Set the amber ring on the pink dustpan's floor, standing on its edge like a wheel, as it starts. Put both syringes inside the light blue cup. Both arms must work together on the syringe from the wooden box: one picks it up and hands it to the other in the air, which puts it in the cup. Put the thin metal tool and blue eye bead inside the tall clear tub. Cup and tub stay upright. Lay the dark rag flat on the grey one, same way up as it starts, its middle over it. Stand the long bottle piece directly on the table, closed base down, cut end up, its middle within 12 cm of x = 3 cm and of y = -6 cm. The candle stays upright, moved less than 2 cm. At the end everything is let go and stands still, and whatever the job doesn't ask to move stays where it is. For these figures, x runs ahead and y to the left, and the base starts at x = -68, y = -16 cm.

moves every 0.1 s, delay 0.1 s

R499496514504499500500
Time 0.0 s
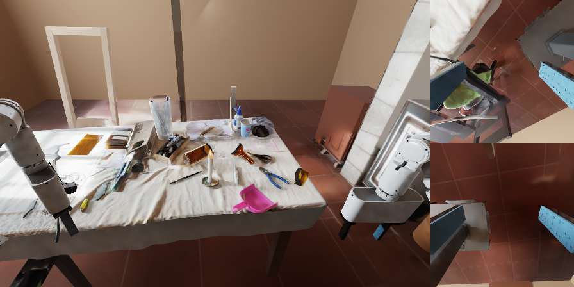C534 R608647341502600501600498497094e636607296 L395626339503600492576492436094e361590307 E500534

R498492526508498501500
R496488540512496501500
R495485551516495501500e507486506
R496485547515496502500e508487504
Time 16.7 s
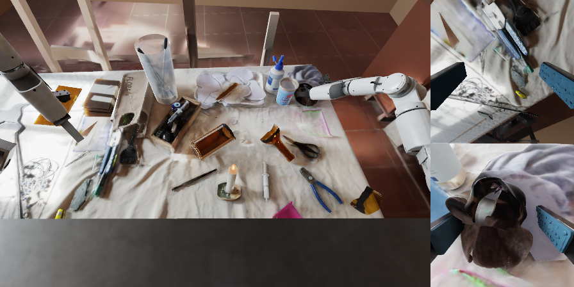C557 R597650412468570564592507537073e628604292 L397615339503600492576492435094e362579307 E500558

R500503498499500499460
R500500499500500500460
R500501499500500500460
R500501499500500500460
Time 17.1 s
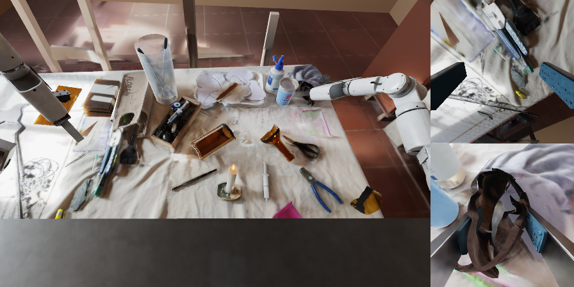C557 R597651411469570564593507537048e629603292 L397615339503600492576492435094e362579307 E500558

R500501499499500500460
R500502499499500500460
hold
hold
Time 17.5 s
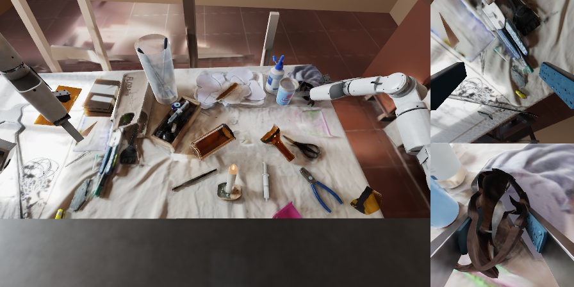C557 R597651411469571564593508537048e629603292 L397615339503600492576492435094e362579307 E500558

hold
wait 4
R501494499 L513502507501505501484
R501486500 L525505514503509502484
R502479503 L540507521505511502470e518487515
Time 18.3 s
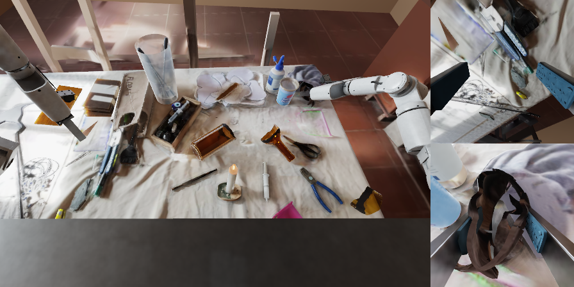C557 R597650410468571563592508537048e629602293 L402616342501600493571494430081e366578310 E500558

R504473506500502500490 L549509525505513502476e524484518
R509474515501506500490 L553511528505509503470
R513479522501508500490 L555512529504504503480
R515488528500510500490 L556513528504498502482
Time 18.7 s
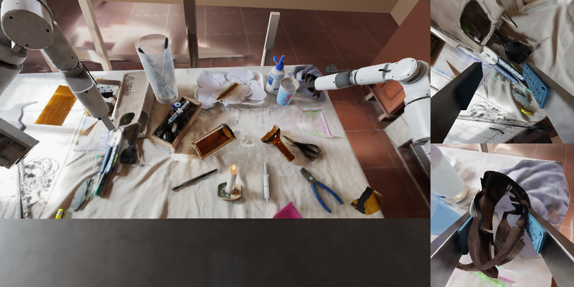C557 R601640416473571565595508530047e628598297 L424621353497600500562502421045e381574316 E500558

R516495532500512500490 L556514527503493501489
R515499528501511500490 L553515526502488501493
R513499526501509500490 L554515525502484501500
R511500521500508500490 L547513522502485501500e556494500
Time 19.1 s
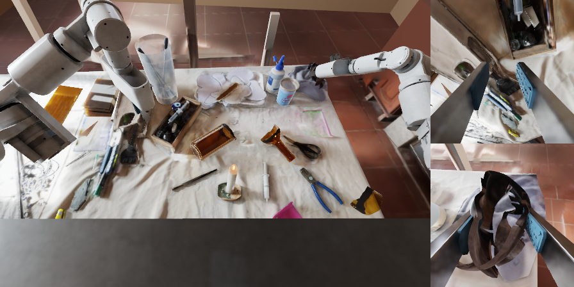C557 R608639428484571569599508514047e623591304 L447628364495600503575506434033e403572320 E500558

R508499518501507500490 L540511518502487501500e551492498
R506499514501504500490 L529508513501490500500
R505499511500503500490 L522505509501493500500
R502499505 L511502504501497500500
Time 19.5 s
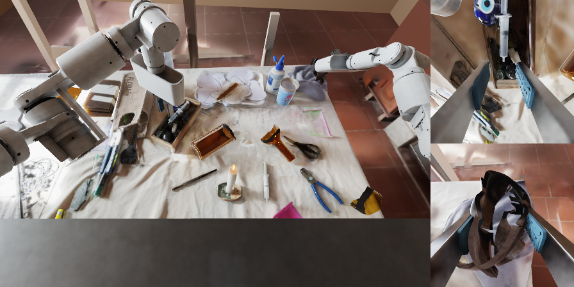C557 R612639434490571570599508507047e619587308 L460632370493600504584508447033e419568320 E500558

L503499501
hold
hold
hold
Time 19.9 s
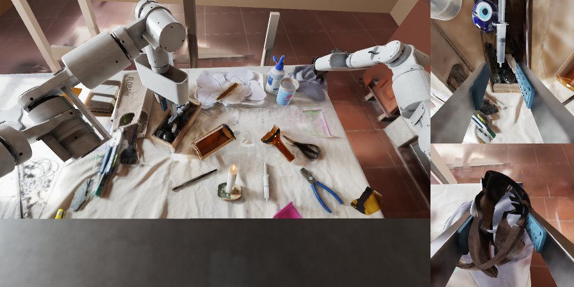C557 R612639434490570570600508506047e618585309 L461632370493600504584508447033e421568320 E500558

hold
R500503500 L499511503500502500500
R501507501500501501490 L498521506500503500500
R500509501 L497526504
R499508500 L498526502
R500507500 L498520501
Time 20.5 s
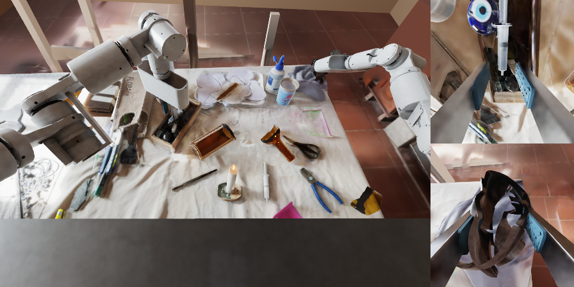C557 R612641435490570570600508505047e617585309 L461640372494600504583507445033e421570319 E500558

R500508500 L499515500
R500505500500500500540 L500508500499501500493
R500501499500500500540 L500502500499501500493
R499501499500500500540 L500500500500500500487
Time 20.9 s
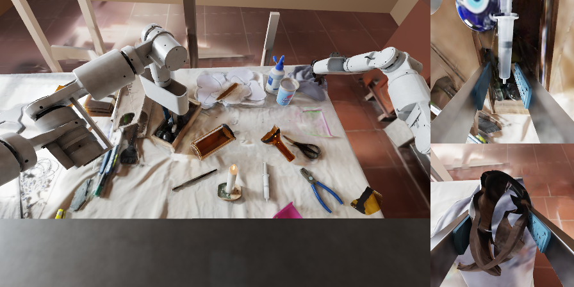C557 R612643435490570571600508506066e617586309 L459646372493600504583508444027e421573318 E500558

R500500500500500500528 L500500500500500500487
R500500500500500500514 L500500500500500500488
L500500500500500500490
L500501500500500500492
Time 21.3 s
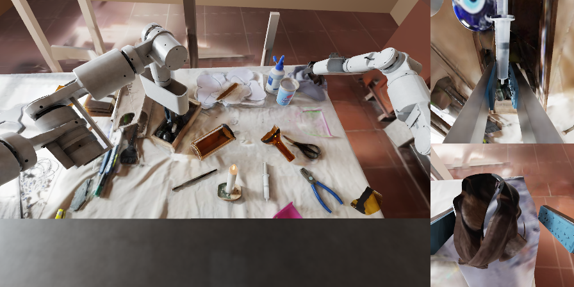C557 R612644435490570571599508506093e617586309 L459646372493600504583508444012e421572318 E500558

L500500500500500500492
L500500500500500500495
L500500500500500500495
hold
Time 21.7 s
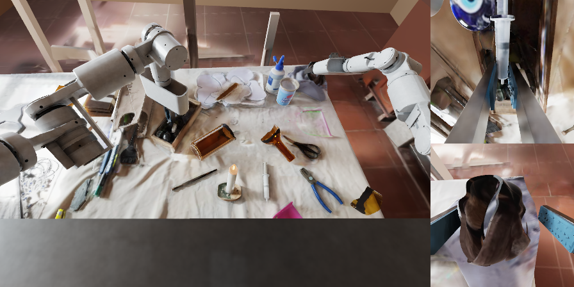C557 R612644435490570571599508506093e617586309 L460646373493600504583508444012e421572318 E500558

hold
hold
hold
R500490500 L500492500
R500480500 L500485500
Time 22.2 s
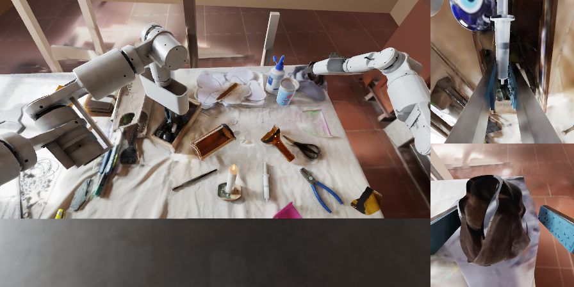C557 R611642435490570570599509506093e617586309 L459644373493600504583508444012e421572319 E500558

R503474501500503496493 L500481500
R505473502500507494493 L500481500
R505479502501506493487 L500485500
R504486502500505494487 L500488500
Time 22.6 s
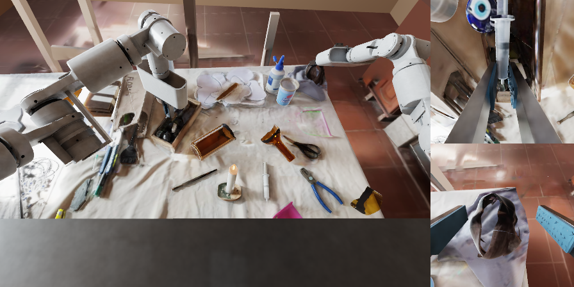C557 R613631435500570572600502498082e617584310 L459637373493600504582508444012e421569319 E500558

R502493501500503497489 L500494500
R500497501500500499494
hold
hold
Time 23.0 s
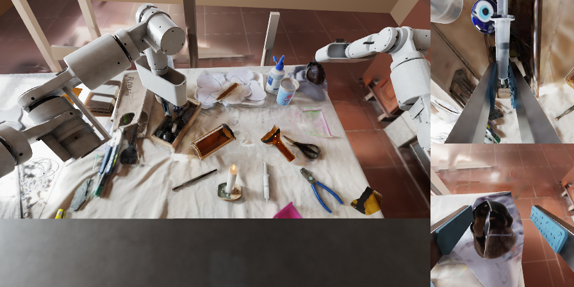C557 R614630435504571571600499496073e616583310 L459635373493600504582508444012e421568320 E500558

hold
hold
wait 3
R497503500501502507500
R493506500501504514500
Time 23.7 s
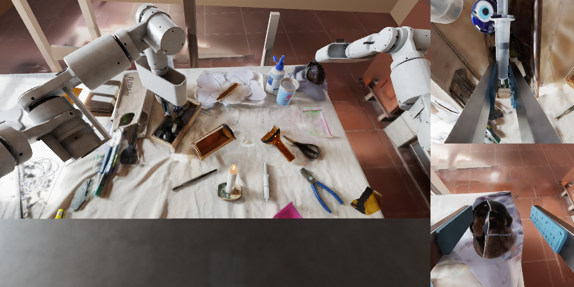C557 R612630436501570571600503495072e616584310 L459635373493600504583508444012e421568320 E500558

R492510499501505516495
R491511500501505517495
R495515500501503511500
R498517500501501504500
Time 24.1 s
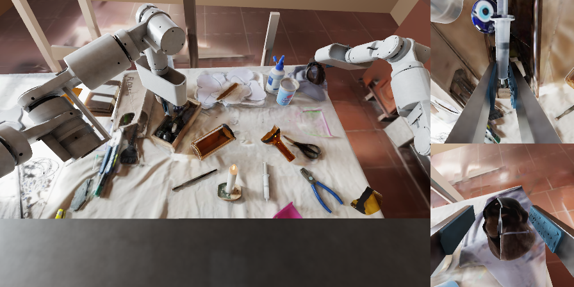C557 R610634436492568573597523489069e617587309 L459635373493600504582508444012e421568320 E500558

R499517499
R500515500
R500509500500500501460
R500502499499500501460
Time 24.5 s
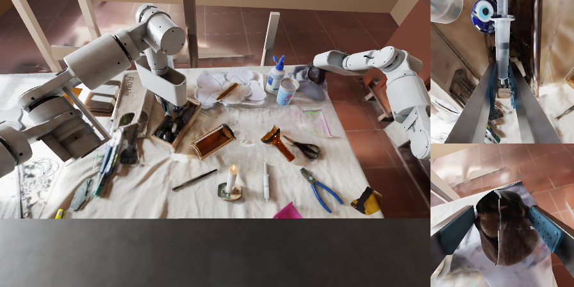C557 R610640436491567574596525489063e616588308 L459635373493600504582508444012e421568320 E500558

R500501499499500500460
R500501500500500500460
R499500500500500500467
R500500499500500500467
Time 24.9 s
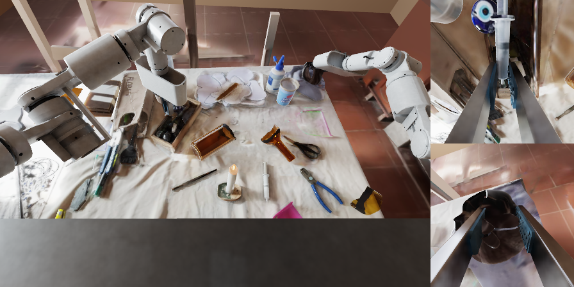C557 R610640436490567573596526489033e616588308 L459635373493600504583508444012e421568320 E500558

R500500500500500500467
hold
hold
hold
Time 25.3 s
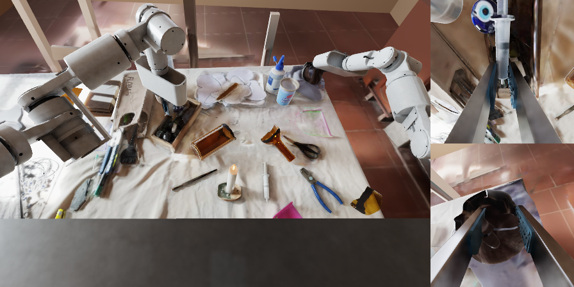C557 R610640436490567573596526489033e616588308 L459635373493600504583508444012e421568320 E500558

hold
R500490500
R500479500
R490482501
R483489503
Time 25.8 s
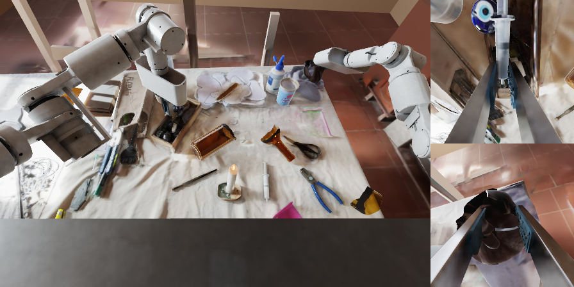C557 R609636436490568573596526489033e616588308 L459635373493600504582508444012e421568320 E500558

R480498503500500498490
R481504502500500496490
R492509501499500492490
R505512500499500488490
